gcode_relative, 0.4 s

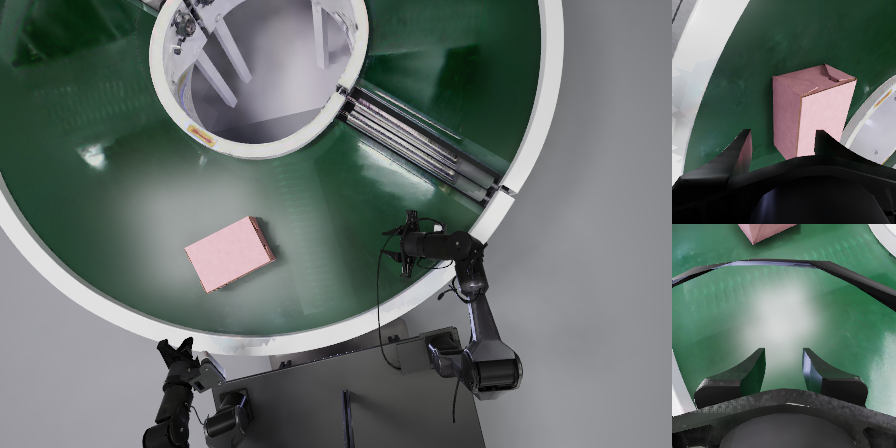R 341 -216 126, 23 63 -74, 94 -34 -1, 37. L 218 294 207, 57 -15 -81, 82 19 54, 50. Camera 380 -85 1189, 4 -2 -100, -26 -97 1

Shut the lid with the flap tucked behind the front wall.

M2
